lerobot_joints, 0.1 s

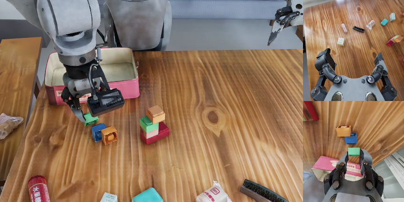R joints -38 -69 34 -76 -45 17 87, 447 -117 49, 5 4 -100, 43 -90 -2, 32. L joints 83 -84 -116 -117 62 -35 -69, 457 343 215, 78 -22 -59, -29 -96 -2, 121. Camera 992 -11 524, -78 6 -63, 6 100 1
{"right_j1.pos": -37.6, "right_j2.pos": -69.1, "right_j3.pos": 34.1, "right_j4.pos": -75.8, "right_j5.pos": -45.1, "right_j6.pos": 16.9, "right_j7.pos": 87.2, "right_grip.pos": 27, "left_j1.pos": 83.4, "left_j2.pos": -83.6, "left_j3.pos": -115.9, "left_j4.pos": -116.7, "left_j5.pos": 61.7, "left_j6.pos": -34.8, "left_j7.pos": -69.2, "left_grip.pos": 100}

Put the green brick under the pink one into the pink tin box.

{"right_j1.pos": -28.9, "right_j2.pos": -63.9, "right_j3.pos": 25.0, "right_j4.pos": -81.1, "right_j5.pos": -36.2, "right_j6.pos": 22.5, "right_j7.pos": 87.7, "right_grip.pos": 15, "left_j1.pos": 83.4, "left_j2.pos": -83.6, "left_j3.pos": -115.9, "left_j4.pos": -116.7, "left_j5.pos": 61.7, "left_j6.pos": -34.8, "left_j7.pos": -69.2, "left_grip.pos": 100}
